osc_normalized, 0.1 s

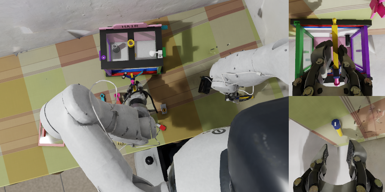R 228 -204 104, -21 -36 -91, 88 -47 -2, 40. L 346 187 104, 67 -5 -74, 10 99 2, 10. Camera 209 171 1185, 8 -1 -100, -25 -97 -1

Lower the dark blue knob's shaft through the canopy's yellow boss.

[-0.036, -0.052, -0.108, -0.006, -0.012, 0.157, 0.33, 0.000, 0.000, 0.000, 0.000, 0.000, 0.000, 1.00]
